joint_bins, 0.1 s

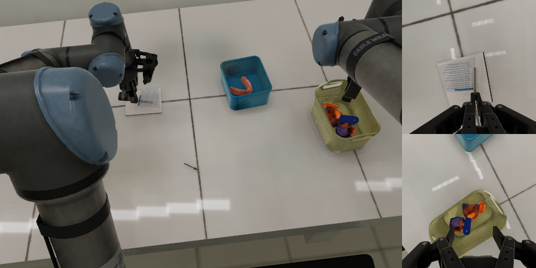R joints -82 -106 -97 -67 90 -60, 589 -352 149, 0 0 -100, 93 -38 0, 73. L joints -83 -120 -95 -55 90 103, 646 246 39, 0 0 -100, -99 10 0, 7. Camera 8 -11 855, 53 5 -85, 3 -100 -4

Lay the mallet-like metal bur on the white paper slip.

128 128 128 128 128 128 214 128 128 128 128 128 128 0
